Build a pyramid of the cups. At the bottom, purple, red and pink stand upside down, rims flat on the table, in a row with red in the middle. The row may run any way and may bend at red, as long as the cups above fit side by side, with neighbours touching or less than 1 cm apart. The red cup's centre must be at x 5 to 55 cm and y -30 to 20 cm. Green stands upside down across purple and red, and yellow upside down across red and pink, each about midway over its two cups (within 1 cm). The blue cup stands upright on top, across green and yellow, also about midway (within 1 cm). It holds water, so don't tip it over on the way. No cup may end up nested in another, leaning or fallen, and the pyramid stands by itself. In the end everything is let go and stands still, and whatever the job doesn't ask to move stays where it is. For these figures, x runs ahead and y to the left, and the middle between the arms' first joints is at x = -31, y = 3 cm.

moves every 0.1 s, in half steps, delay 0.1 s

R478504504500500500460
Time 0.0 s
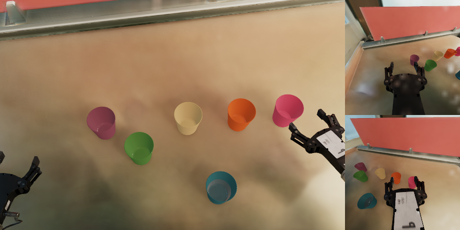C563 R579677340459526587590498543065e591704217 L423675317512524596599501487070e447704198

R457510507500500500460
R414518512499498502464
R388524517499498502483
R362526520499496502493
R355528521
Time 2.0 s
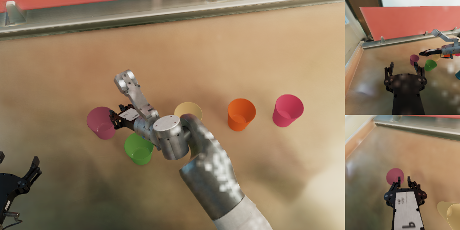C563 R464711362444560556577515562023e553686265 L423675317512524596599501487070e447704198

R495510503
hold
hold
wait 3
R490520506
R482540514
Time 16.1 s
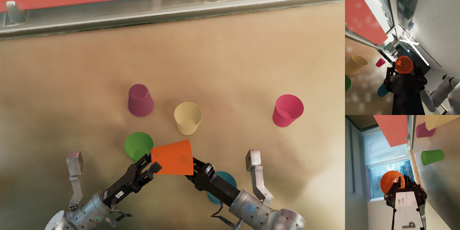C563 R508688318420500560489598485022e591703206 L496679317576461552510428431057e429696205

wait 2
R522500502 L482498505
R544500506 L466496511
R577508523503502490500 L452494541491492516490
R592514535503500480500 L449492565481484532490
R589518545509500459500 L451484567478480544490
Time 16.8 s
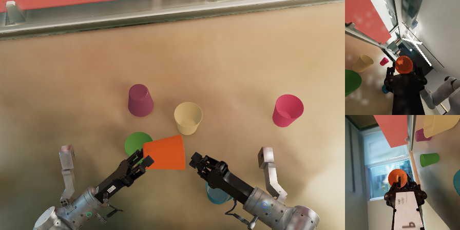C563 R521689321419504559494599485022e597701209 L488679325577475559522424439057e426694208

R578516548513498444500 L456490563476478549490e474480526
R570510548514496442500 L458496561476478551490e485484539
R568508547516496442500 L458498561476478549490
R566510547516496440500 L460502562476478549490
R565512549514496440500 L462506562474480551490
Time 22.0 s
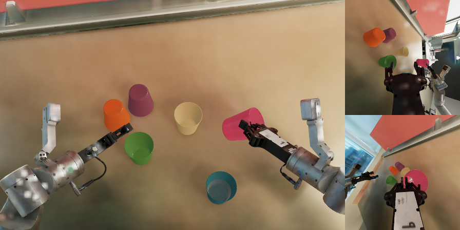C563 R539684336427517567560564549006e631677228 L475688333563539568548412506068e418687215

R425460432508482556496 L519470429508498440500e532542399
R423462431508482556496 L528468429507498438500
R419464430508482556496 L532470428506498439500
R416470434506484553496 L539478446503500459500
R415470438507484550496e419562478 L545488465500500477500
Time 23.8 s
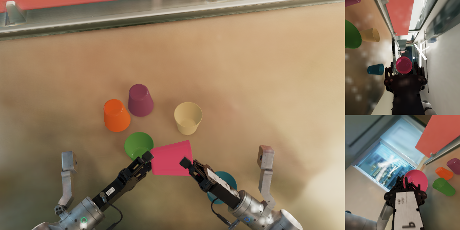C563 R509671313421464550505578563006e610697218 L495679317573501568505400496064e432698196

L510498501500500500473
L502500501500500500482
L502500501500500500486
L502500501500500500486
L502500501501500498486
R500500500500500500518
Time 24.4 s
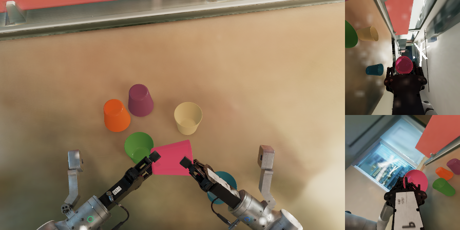C563 R509671314421464551505578563007e610697218 L496679318573500568505400495057e433699197

R500500500498500499518
R499500498498498499514
hold
hold
hold
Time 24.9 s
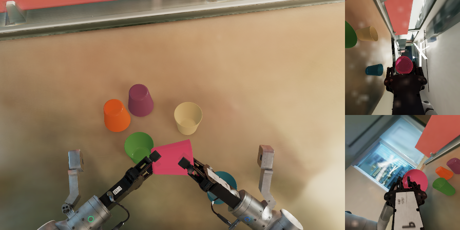C563 R510671313421465550505578562022e612696217 L495679317573500568504400495057e431698198

hold
R524500504 L479502502
R546502506 L457504505499500502490
R543514516 L429514524497498526490
R532526521499502496500 L419518540494498546490
R500544531497506474500 L417512546493496558490
R475554539494508453500 L424512544493496562490
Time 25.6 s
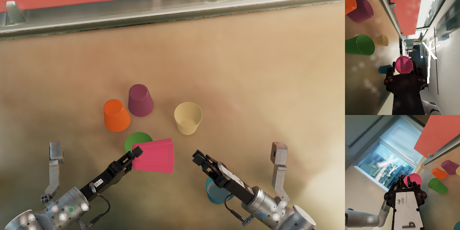C563 R516677318420472553513578561022e614694219 L480684323569524568530405502057e423692204

R460546533492508444500 L428512543493498564490
R457542530493508442500e491504549 L430516545491498564490
R455538527495506443500e474510557 L432518546491498562490e475458576
R455536529494506445500 L434520546491500562490
R453534529494506445500 L437524547491500562490
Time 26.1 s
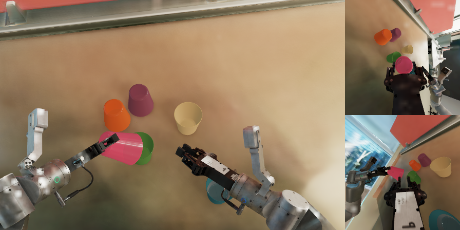C563 R506693328424526560561561551022e608695234 L461692335539567564581442511057e414680224

R450532530494508445500 L442526546493498562490
R448532530494508445500 L449536544491498562490
R447536527492506444500 L455542544490500561490e506456568
R448540530492506444500 L464556548492500554490e510460561
R450544532492506444500 L462568550493498548490
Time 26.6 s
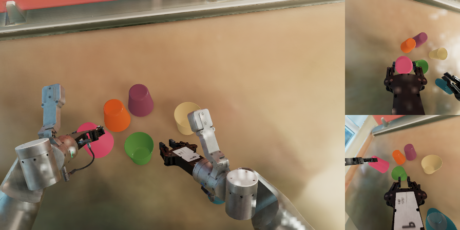C563 R497705336455565562589522540022e590696253 L447705346497581558599493516057e415673238

R453544527495502465500 L480568536495500526490
R459540522499500489500 L495558526496500505490
R486530513 L492530512e500492506
R494512500 L497508503e495490503
R496500499 L495494503
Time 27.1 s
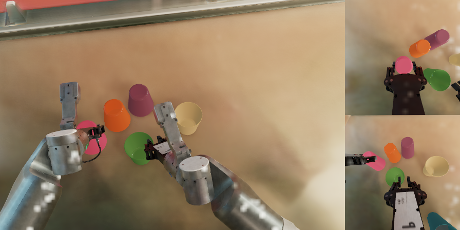C563 R492712340463570561591514539022e578694260 L446715351492582556599499515057e418672243

R496500499 L495496503
R496500499 L495498503
R496500499 L495498503
L498498501
hold
hold
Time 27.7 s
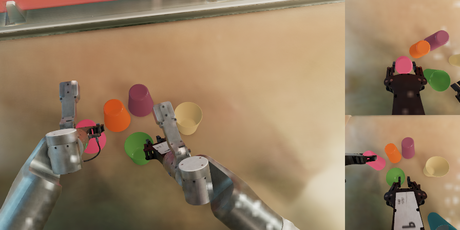C563 R491712340463570561591514539022e578694260 L446714352491582557599500516057e419671244

hold
R496512505 L498504516502502501490
R493524511 L498508531504502501490
R492538514 L499520533
R491546518 L502530532502500501490
R493542517e505490514 L500528516
R496532514e505490514 L501522502
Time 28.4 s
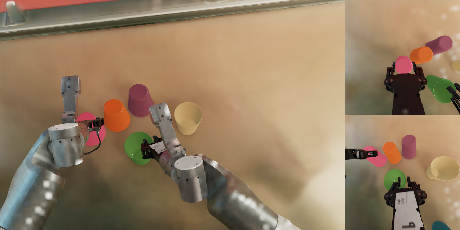C563 R488721344462570561591515540022e577693261 L444719358491580559599500515057e420671247

R502514509501500498479 L502512501500500500514
R503506503501500498479 L504508499500500500514
R504502501501500498489 L504504499500500500511
R504500501 L504504499
R504500501 L504504499
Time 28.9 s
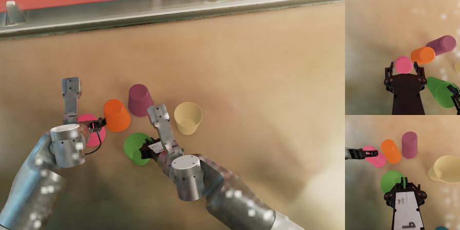C563 R488722344463570561591514540005e578692262 L445720358490580559599500516068e421671247

R504500501 L504502499
hold
R504478501 L502478492
R504454501 L504454485
R505432495494504523497 L517430469506504485500
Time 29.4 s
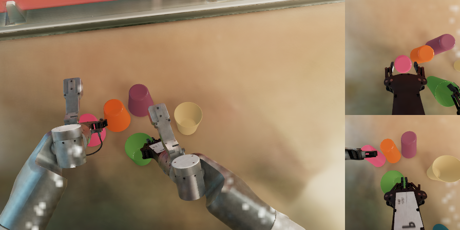C563 R489717344462570560591516539005e579693260 L447715355493581559599498515068e418671243

R508426486486508544497 L529420456510506470500
R528442483482512551497 L531432448514506456500
R531452477481512555497 L535444447517506446500
R536462475480514557497 L532456442516508442500
R539466471478514556497 L535458441516508442500
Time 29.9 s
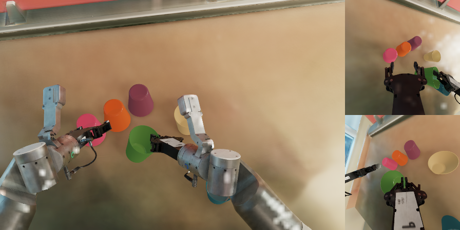C563 R494702338436555554574562524005e585698249 L458699343532566568588452504068e409672226

R542472468478512556497 L533462439515506444500
R543472470479514554497e513530408 L537462440516508442500
R544476468479514554497e503526404 L539466440516508442500
R539472465478514558497 L541470441513508444500
R541480463477514556497 L545472440513508444500
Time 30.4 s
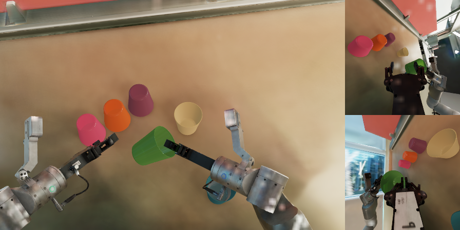C563 R503694329420527554534594503005e589704228 L469687328564527571550414488068e406675206

R542480462478514556497 L547470442514508442500
R538478459478514556497 L554472446514508442500
R534480458477512554497 L559472450514508440500e550558462
R512486462484508537497 L560480462509506459500e548554476
R492490469490506522497 L553490479504504476500
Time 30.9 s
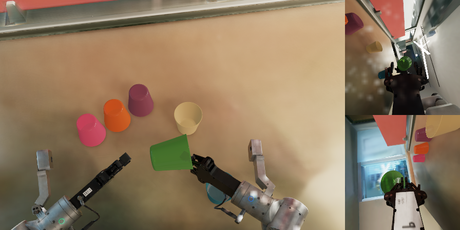C563 R510689320419504559494599486005e588705210 L482681317572489568509403476068e410681197

R488490482497504512497 L532488490503502490500
R494496492e508498494 L512496495
Re514498502 L500496500
L498496499
R499496498 L498496499
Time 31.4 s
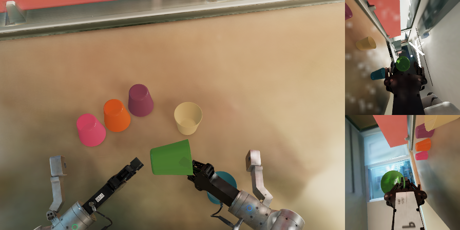C563 R508688318420501560489598485005e587704205 L486679316573486567504403475068e414685196

R498496499
hold
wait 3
L522504504
L545506510499500498500
L556502507
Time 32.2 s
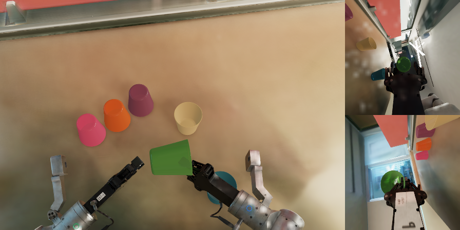C563 R508688318420500560489598485005e587704205 L489680317572486568504403475068e415686197

Re517498507 L552498506499502496500
Re517498505 L531496502499502498473
L513496499500502500473
L502498501500502500482
L502500501500500500485
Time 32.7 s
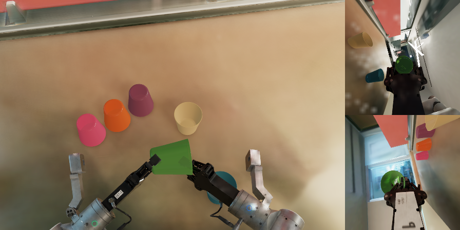C563 R508688318420500560489598485005e588704206 L496680318573485567503403476057e419690199

L502500501500500500485
L500500500500500500485
R501500498500500500519
R501500498500500500519
R500500500500500500514
hold
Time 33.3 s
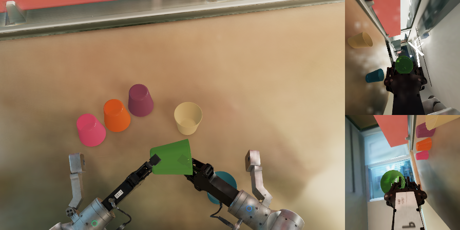C563 R508688318420500560489598485022e590703206 L496680318573485567503403476057e419689199

hold
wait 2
R526500505 L486500505
R550500507 L471500509
R570508525502500484500 L463500536496498515490
R574514539506500471500 L463500558491496533490
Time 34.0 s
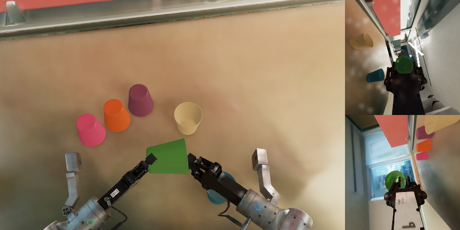C563 R517689320419505559495599486022e595702211 L491681322573493568510403480057e417687204

R556514553513498454500 L466490563491494547490
R534520557514496442500 L471490561490492553490e485478564
R517514559517496438500 L478486556489494555490e492478576
R509516558517496438500 L480484557489494555490
R503518557517494438500 L480484559489494555490
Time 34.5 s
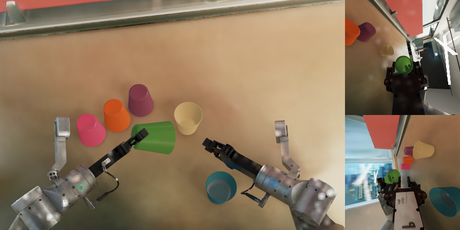C563 R525696334429539559546589498022e603699229 L483682337560537570557418494057e414680222

R503518559515494438500 L482490559487494555490
R499518558514494440500 L483490562487494555490
R497518557516494440500 L484490560488496553490
R495520555517496438500 L484494560487496555490
R494522554515496438500 L483496562487494555490
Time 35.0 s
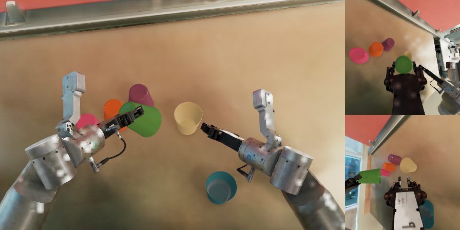C563 R526703349458564564587548509022e601693251 L477683351528570565590457508057e421668246

R486526552514494440500 L488500561487494555490
R488530553514494440500 L484504560485494556490
R486536544509496461500 L485518562487496548490e557424572
R485540539502496484500 L484526568489496541490e558428559
R494528521 L477536554494496523490
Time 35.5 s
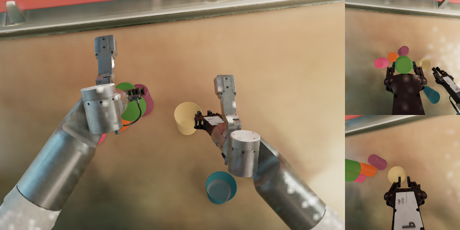C563 R524711360479570569598515515022e594688263 L472688366494582557599497515057e432656263

R498508506e486506498 L490538537498498506490
Re487508494 L491528516
L499514504
L502504501
hold
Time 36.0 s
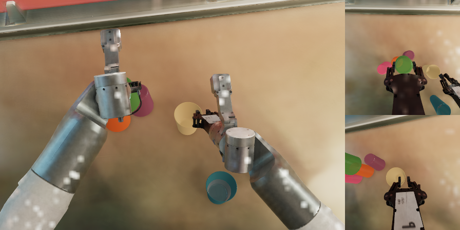C563 R524712360479570568598514515022e592688263 L471692371491582557599500516057e438652267

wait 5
R498512506 L499508512
R496524514 L497514526
R495538517 L495522526501500502490
R492544521 L496528524
R493538517 L499526512
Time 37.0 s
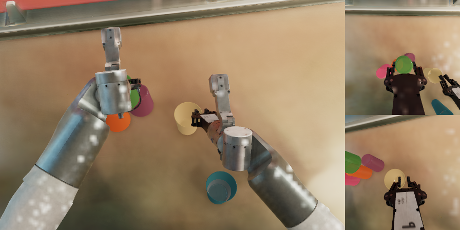C563 R523719364479570569598514515022e592688264 L470698376491581558599500515057e440652268

R494530513 L499518502
R496514507500500500479 L502508501501500498514
R498504501500500500479 L502504501501500498513
R498500499500500500489 L500500500500500500510
hold
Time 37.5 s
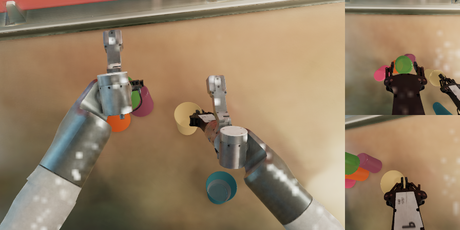C563 R523722366479570568598514515006e591688265 L471699376491581558599500515068e441652268

hold
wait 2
R500476500 L500476494
R501454498 L502452486
R495422486501500521496 L508430465506502485500
R493408471500498539496e517520469 L511424443512504472500
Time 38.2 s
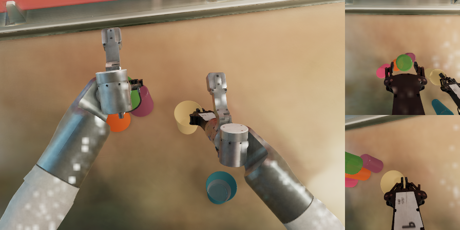C563 R521711363472568567596524516006e592689262 L472690370497581559599493515068e433654263

R502416461498498551496e526530449 L502438430516506457500
R500430452494498559496 L506452425518510443500e392536410
R504438447494498559496 L503460422516508440500e400540396
R503440445496498559496 L499462421518506443500
R500444440494498561496 L505464421518508441500
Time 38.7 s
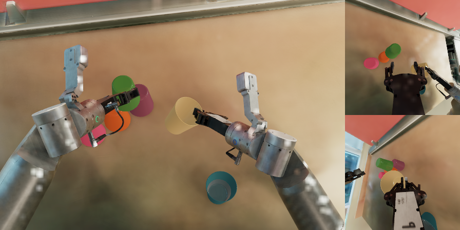C563 R518692350438546563569570517005e597696248 L475676352540560569582443502068e413662242

R500448438494498561496 L502470418516508442500
R498450437494498559496 L504472418516508442500
R495452436493498558496e480530412 L506472417516508442500e476536382
R491452435492498560496e467528408 L508476417514508442500e489536387
R489452435494498561496 L512476418514508440500
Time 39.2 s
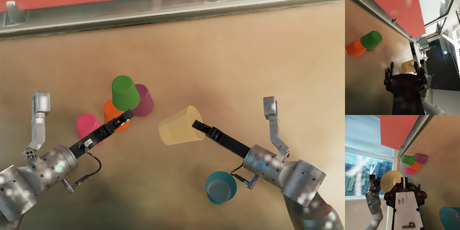C563 R515677334420509559521597514005e595702227 L478666331569517571539410483068e404670215

R483456433494496559496 L516480417514508442500
R477456432492496560496 L523480417512508441500
R469470448493498540496 L533486439507506460500
R461482460497500520496 L540492459503502480500e529538471
R475486479500500508496 L529488479503502490500e523530485
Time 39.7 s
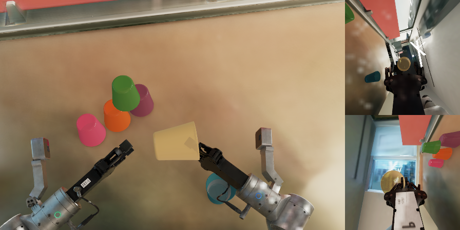C563 R509669321421483558486598511005e587705213 L485661317573487567506404474068e405675200

R490496491e503500497 L510494492
L500496500
hold
hold
hold
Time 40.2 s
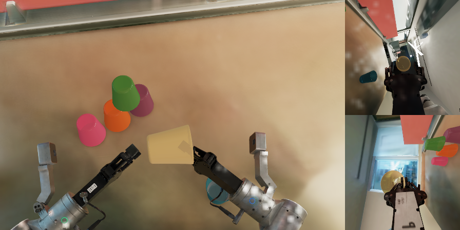C563 R508669320421482558485598510005e586705211 L486661316573485567504403474068e408679199

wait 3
L519498505
L541498509
L550496507501500498500
Re515498506 L546496506
Re515498506 L526498503500500500473
L511498499500500500473e510512501
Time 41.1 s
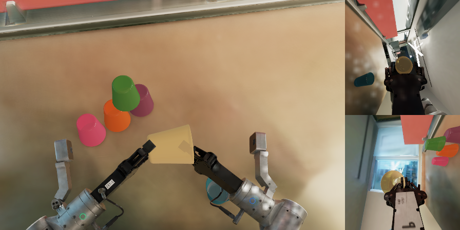C563 R508668320421481558485598511005e588705212 L495660318572485568504403475058e412683203

L502500499500500500482e507508498
L502500499500500500486
L502500499500500500486
L502500499500500500486
R500500500500500500518
R500500500500500500518
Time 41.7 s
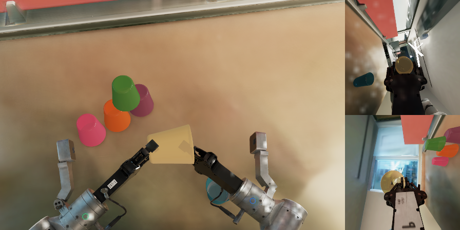C563 R508668320421482558485598511013e588705212 L495660318572485568504403475057e413684203

R500500500500500500514
hold
hold
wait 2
R524500504 L482502504
R546500506 L465504505
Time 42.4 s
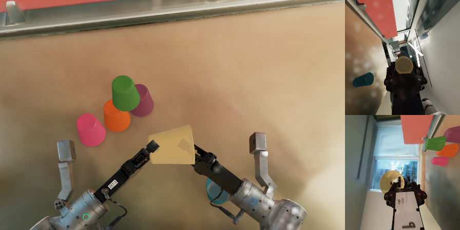C563 R509668320420481557484598510022e591704212 L495660317572485567503403475057e412683203

R566514508505498491500 L447516527495496517490
R573526505509494484500 L440526544491494535490
R565540505515490467500 L441518550489492547490
R550544499523486452500 L445514549487492555490e478466550
R544540498529484448500 L450512547487494556490e488472559
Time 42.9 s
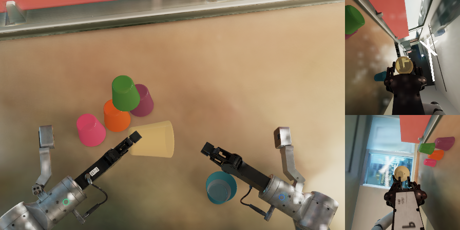C563 R524676319412496547509597524022e605699216 L481669327568520570540409488057e406675211

R542540497527484447500 L451508549489492555490
R540544498526484449500 L456510548490492553490
R538542498528482450500 L458512547487494555490
R538544496526482449500e584430535 L458514547485494554490
R536544495526482449500e586418534 L460510549488494553490
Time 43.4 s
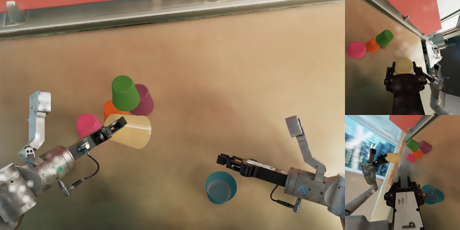C563 R533686319410524537541578548022e620689224 L470675338545556569577436501057e407668227

R534552490525482445500 L462516548487494555490e530470587
R529550491525482447500 L462520548485494554490e533464586
R525546490526480449500e548428530 L467520547485494554490
R525548492526480449500e542428530 L462524548485492556490
R523554492526480449500 L468536549487494546490
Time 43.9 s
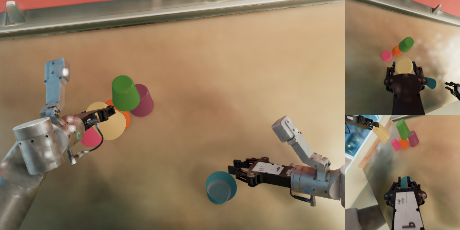C563 R541699317425557533560537571022e634673231 L459682349505579561598483513057e414660246

R517556492526480451500 L467546553490496537490e530456550
R505554497515486469500 L474550541492498521490e511462528
R494552500506494487500 L479542532498498508490
R495532503 L489524516
R496512499 L495510503
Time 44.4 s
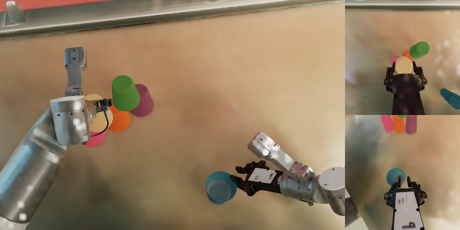C563 R543712317437570534559513580022e636668235 L454692358491582557599500515057e419654255

hold
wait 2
R495514503 L500504516502500501490
R490526506 L500510531501502502490
R483538508 L502520532499504504490
R478546511 L502526530501504504490e513488514
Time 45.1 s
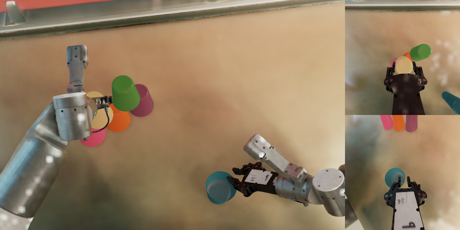C563 R541716318438570535559512580022e635670236 L454695363491581558599501514057e421654257

R479538507 L500526516e504490507
R484528504 L495518505
R493514504500500500479 L498508501500500500514
R498506501500500500479 L498504499500498500514
R500500500500500500489 L498502499500498500511
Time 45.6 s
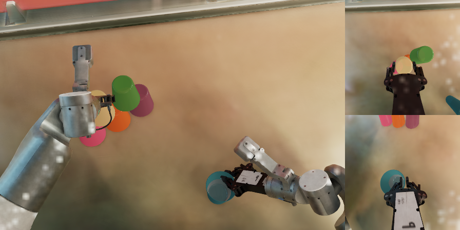C563 R538722320437570535559513580006e632674237 L454698365490581558599502513067e422653258

hold
hold
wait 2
R500484500 L502478492
R498466501 L502454486
R479450517 L489434464
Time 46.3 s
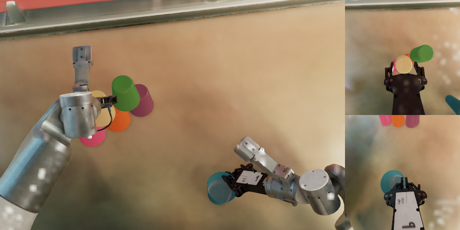C563 R538720319438571534559514580006e630675240 L455696363491582557599502513068e419652255

R460444533 L477430440
R435434547 L456454411e423472433
R423432554e440518585 L444476394e411470407
R415426560e433506594 L444494408
R417428560 L462500434
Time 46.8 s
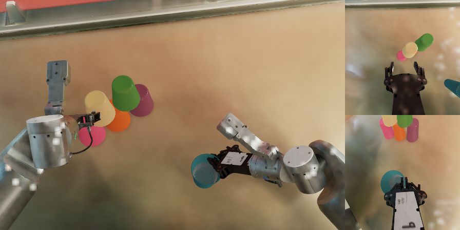C563 R522705331438571534559513579006e617678256 L444686341491581558599502513068e406647243

R415430560501508502496 L482502466
R413430559501516502496 L492498490
R413432559504520501496 Le495476496
R415432560504522501496 Le492472498
R411434554501522502496e397478559 L494496500
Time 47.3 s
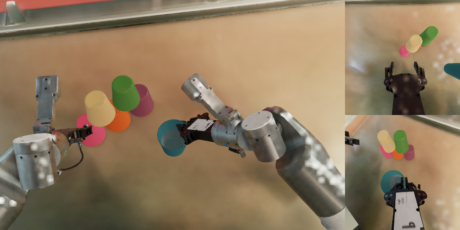C563 R502689347445570545573513567006e595674274 L443686338491581558599502513068e402645238

R412436557501524502496
R414436557501524502496
R411438554499524502496e402436548
R416444552499516502496e421420545 Le496476499
R426448552502510499496 Le496474499
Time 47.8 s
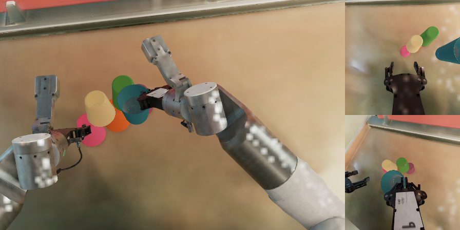C563 R482676362455570555584514552006e573665284 L443686338491581558599502513068e402643238

R445464543502506499496
R455480527
R479492515e493462511
R495496505e508474508
R505496505
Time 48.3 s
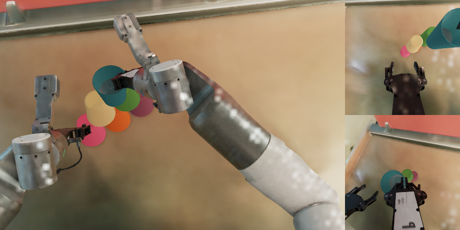C563 R474672366455570556585513551006e564655288 L443686338491581558599502513068e401641237

R503496503
hold
hold
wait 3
R487506517
R472512534496500499496
